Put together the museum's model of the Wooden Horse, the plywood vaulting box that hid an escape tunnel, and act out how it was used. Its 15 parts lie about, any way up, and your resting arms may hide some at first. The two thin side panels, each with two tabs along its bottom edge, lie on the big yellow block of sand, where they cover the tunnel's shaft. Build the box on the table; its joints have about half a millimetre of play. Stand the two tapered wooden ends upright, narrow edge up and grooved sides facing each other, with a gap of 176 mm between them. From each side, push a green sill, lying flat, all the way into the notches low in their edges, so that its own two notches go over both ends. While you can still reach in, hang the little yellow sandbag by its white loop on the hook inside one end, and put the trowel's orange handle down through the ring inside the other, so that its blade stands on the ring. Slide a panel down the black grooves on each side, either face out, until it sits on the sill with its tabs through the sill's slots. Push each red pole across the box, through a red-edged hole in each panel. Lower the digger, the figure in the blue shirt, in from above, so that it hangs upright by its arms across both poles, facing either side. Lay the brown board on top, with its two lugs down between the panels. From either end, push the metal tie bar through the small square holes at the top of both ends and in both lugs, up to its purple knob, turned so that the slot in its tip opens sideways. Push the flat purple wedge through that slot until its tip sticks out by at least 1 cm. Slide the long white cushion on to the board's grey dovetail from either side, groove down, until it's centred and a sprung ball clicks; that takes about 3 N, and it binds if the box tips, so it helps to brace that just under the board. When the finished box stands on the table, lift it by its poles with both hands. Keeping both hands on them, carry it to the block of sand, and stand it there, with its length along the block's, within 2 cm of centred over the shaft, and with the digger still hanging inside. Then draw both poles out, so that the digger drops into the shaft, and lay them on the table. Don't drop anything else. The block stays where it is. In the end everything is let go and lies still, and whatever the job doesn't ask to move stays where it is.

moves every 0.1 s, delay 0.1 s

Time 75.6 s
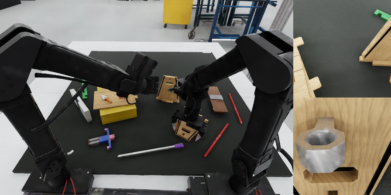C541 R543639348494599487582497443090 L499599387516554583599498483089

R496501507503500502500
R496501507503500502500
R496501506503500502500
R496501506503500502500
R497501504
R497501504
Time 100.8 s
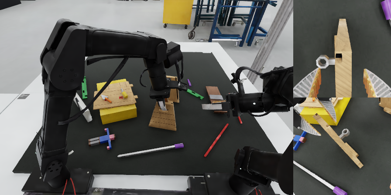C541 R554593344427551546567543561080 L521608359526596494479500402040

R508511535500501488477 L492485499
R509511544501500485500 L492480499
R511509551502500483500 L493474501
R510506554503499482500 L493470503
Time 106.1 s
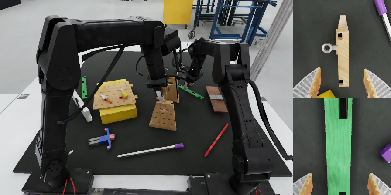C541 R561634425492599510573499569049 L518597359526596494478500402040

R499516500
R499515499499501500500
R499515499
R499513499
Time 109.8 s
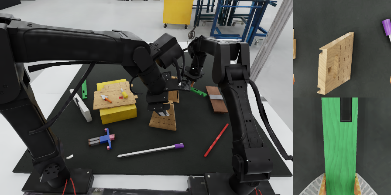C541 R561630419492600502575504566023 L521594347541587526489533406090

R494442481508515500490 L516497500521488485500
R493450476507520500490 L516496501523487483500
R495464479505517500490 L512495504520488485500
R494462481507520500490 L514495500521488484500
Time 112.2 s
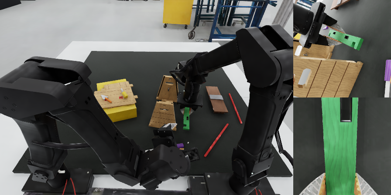C541 R548632372503600509598499478023 L529611326552528581530583452090

R495502509506501500490 L498499502
R495503508505501500490
R493505506504501500490
R493506506504501499490
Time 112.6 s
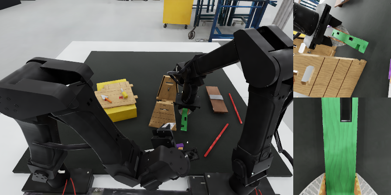C541 R546633373503599510597500478023 L528611327550526582531583455090

R495504506504501499490
R496503507504500499490
R496503507504500500490
R497501507504500500490
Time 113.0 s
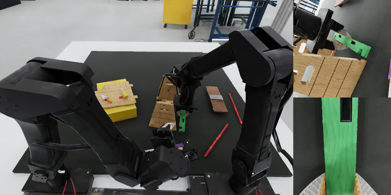C541 R544635373503599510597499478023 L528611327550526582531583455090

R498500507504500500490
R498498507504500500490
R499498507504500500490
R499498508504500500490
R499498507504500500490
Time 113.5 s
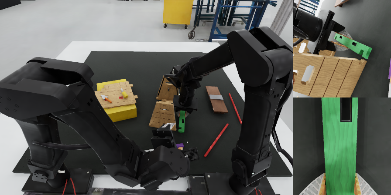C541 R544636373503600509598499478023 L528611327550526582531583455090

R499498507504500500490
R499498505503500500490
R500498503
hold
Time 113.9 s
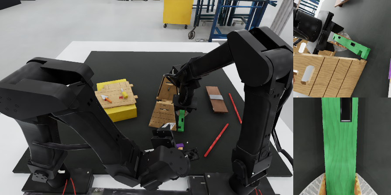C541 R543636374503599512598500478023 L528611327550526582531583455090

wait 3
R498500500
R496500500501501500490
R494501501
R492502502
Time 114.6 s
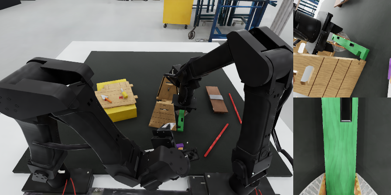C541 R543636374503599513598500478023 L528611326551526582531583454090

R493503502
R493504503
R494504504
R494504504
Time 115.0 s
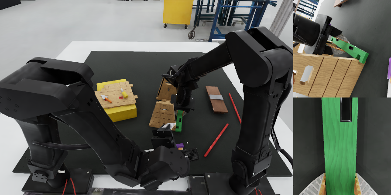C541 R541636374503599514597500477023 L528611326551526582531583454090

R495502504
R495501505
R496500505
R496500505
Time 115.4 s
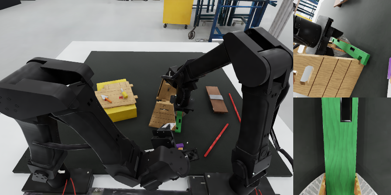C541 R541637374504599513597499477023 L528611326551526582531583454090

R496500505
R496499505
R496499505
R497499503
R498500502
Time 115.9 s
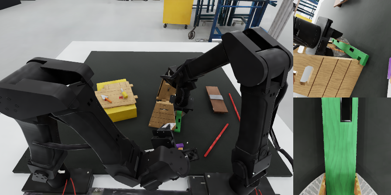C541 R540637375504599513597499477023 L528611326551526582531583454090

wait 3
R498499500
R497499500
R495499500
R494500500499499500490
R493500501
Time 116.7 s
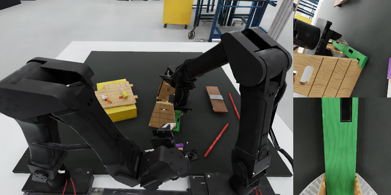C541 R539637376504599514597500477023 L528611326551526582531583454090

R493500501
R495500500
R496500499
R497500499
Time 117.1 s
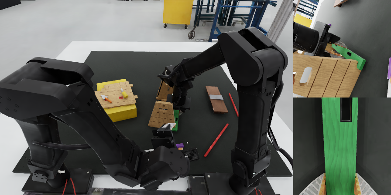C541 R537637376504599514598500478023 L528611326551526582531583454090

R498500499
R498500499
R498500499
hold
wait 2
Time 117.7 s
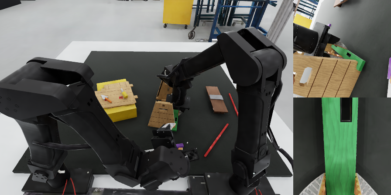C541 R536637376504599513598499478023 L528611326551526582531583454090

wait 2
R499500499
R498500499499499501490
R498499500
R497499500
hold
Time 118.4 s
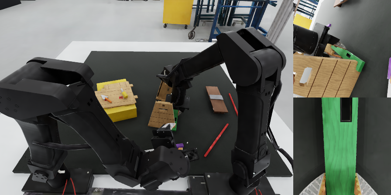C541 R536637376504599513597500478023 L528611326551526582531583454090

hold
hold
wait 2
R500500499499499500514
R501500499499499500512
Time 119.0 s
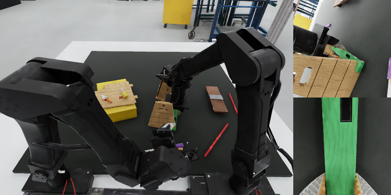C541 R536637376503599513598500478024 L528611326551526582531583454090

R501498498500499500511
R502498497
R502497496
R502496497
R502496497
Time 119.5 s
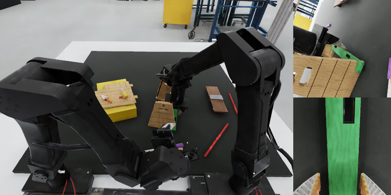C541 R535637377503599513598500478035 L528611326551526582531583454090

R502496498
R501496498
R501496499
R501496499
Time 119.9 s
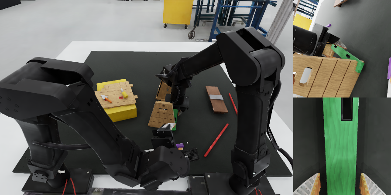C541 R535637376503599513598500478035 L528611326551526582531583454090

R501496499
R500496500
R500496500
R500496500
R500497500
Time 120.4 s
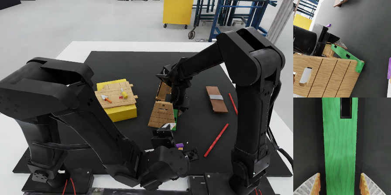C541 R535637376503599512598500478035 L528611326551526582531583454090

hold
hold
R501502499
hold
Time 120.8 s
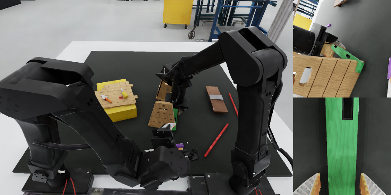C541 R535636376503599513598500479035 L528611326551526582531583454090

R501502499
R501502499
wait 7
R501494497499500500500 L488500509497496500460
R502487495498500499500 L476501518493492499460
R502487495 L475500518493492499477
R501481496 L470493523491490496500
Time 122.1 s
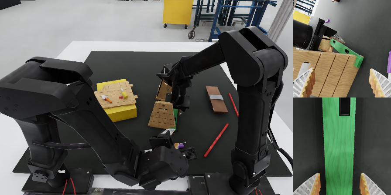C541 R536635375503599512598499479035 L525613328547529583531583453050

R499478499 L468490525489488494500
R497475501 L465490527488488494500
R495476504502500501500 L463490529487487494500
R494478506503500502500 L461493528487487495500
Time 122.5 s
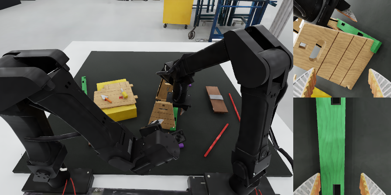C541 R537631373504599510598498479035 L517610337539535585542576450049

R495482505503500502500 L463495526488488495500
R495485505 L462495526487488495500
R495487506 L461495526487487495500
R495489506 L463494525487488495500
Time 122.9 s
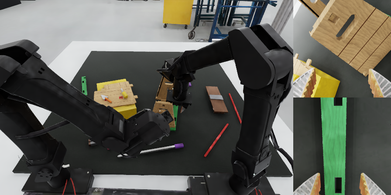C541 R537629373504599511598499479035 L506607346529542586553568449049

R495490506 L464493524487488494500
R495490506 L465492524487488494500
R495490507 L468490522488489493500
R496491506 L470487523488489492500
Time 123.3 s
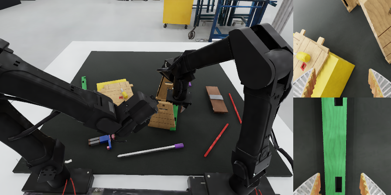C541 R536628374503599512598499479035 L494607355517552584563559450049

R497494504 L473483524488489491500
R499497501 L475481525489489490500
L475481524489490490500
L474482524489490490500
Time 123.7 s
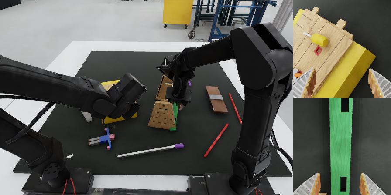C541 R535626375503599513598500479035 L483605364508560579573550454049

L475481523490490490500
L476482524491490489500
L475484525491490489500
L476486525491490489500
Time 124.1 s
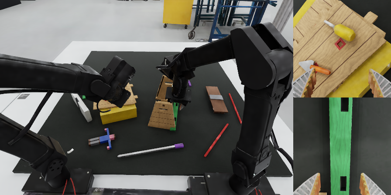C541 R535626375503599513598500479035 L473602373501568573583540461049

L476492526490490490500
L477499525489490491500
L477503524489490491500
L476504524490490491500
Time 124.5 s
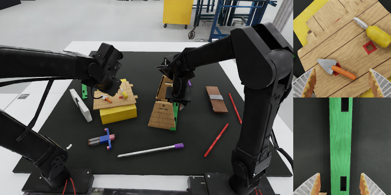C541 R535626375503599513598500479035 L462602382495575566591531471049

L476503526490490491500
L476503526491490491500
L476503526490489491500
L475504525490489491500
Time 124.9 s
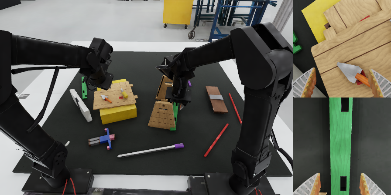C541 R535626375503599513598500479035 L453605390492582557595524480049

L475504525490489491500
L474505524489488491500
L473506523489488491500
L475506522489489491500
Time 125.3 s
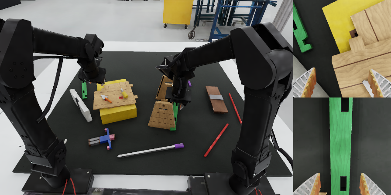C541 R535626375503599513598500479035 L441609400489588546599515494049

L474507521488488491500
L473507521487487491500
L475507518488488492500
L473508516487487492500
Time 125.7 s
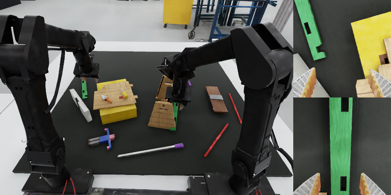C541 R535626375503599513598500479035 L431612410489593535599509506049

L473508515486487491500
L475508515486487491500
L474509515486488491500
L475510513486488491500
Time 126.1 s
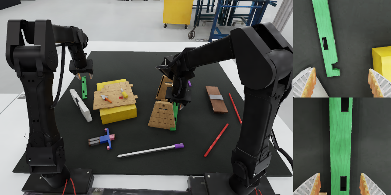C541 R535626375503599513598500479035 L421615419491596525598504520049

L478510512487489492500
L483513508490491493500
L489515502492494494500
L494515501494496495500
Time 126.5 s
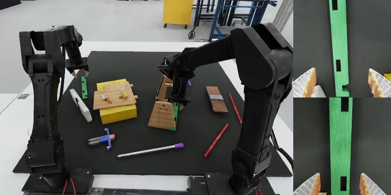C541 R535626375503599513598500479035 L413618428493598518596502530049

L497510500496497496500
L498510500497498497500
L499510498498498497500
L499510499498499497500
